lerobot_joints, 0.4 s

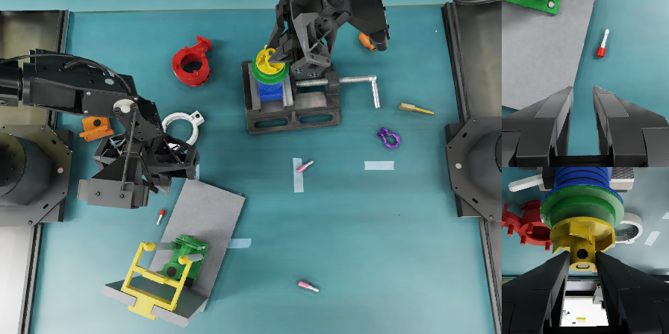R joints -29 7 12 24 49 134, 174 -30 162, -4 51 -86, -100 -8 0, 18. L joints 8 -1 35 -26 63 118, -43 170 90, -41 2 -91, 11 99 -3, 14. Camera -142 2 673, 23 2 -97, -1 -100 -2
{"right_j1.pos": -29.3, "right_j2.pos": 7.1, "right_j3.pos": 12.0, "right_j4.pos": 23.6, "right_j5.pos": 48.5, "right_j6.pos": 133.6, "right_grip.pos": 24, "left_j1.pos": 8.3, "left_j2.pos": -1.2, "left_j3.pos": 35.2, "left_j4.pos": -26.1, "left_j5.pos": 62.6, "left_j6.pos": 117.8, "left_grip.pos": 18}

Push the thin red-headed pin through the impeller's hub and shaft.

{"right_j1.pos": -29.4, "right_j2.pos": 7.9, "right_j3.pos": 12.0, "right_j4.pos": 23.3, "right_j5.pos": 49.1, "right_j6.pos": 133.7, "right_grip.pos": 7, "left_j1.pos": 8.7, "left_j2.pos": 5.8, "left_j3.pos": 31.5, "left_j4.pos": -26.7, "left_j5.pos": 69.9, "left_j6.pos": 132.0, "left_grip.pos": 18}
